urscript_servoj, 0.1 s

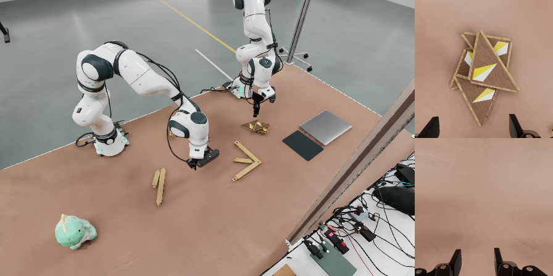R joints 51 19 -14 -121 6 138 25, 452 -181 110, -2 -2 -100, 14 -99 2, 42. L joints -5 -19 -33 -162 -17 144 -71, 303 330 135, 0 0 -100, 77 -64 0, 80. Camera 1061 -512 1104, -56 36 -75, 53 85 1
servoj([0.8829, 0.3305, -0.2405, -2.1048, 0.1083, 2.4001, 0.4420]) # right
rq_move(136) # right
servoj([-0.0829, -0.3310, -0.5676, -2.8189, -0.2947, 2.5148, -1.2454]) # left
rq_move(28) # left

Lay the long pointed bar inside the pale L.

servoj([0.8703, 0.1509, -0.3376, -2.3656, 0.0865, 2.5112, 0.6305]) # right
rq_move(137) # right
rq_move(27) # left
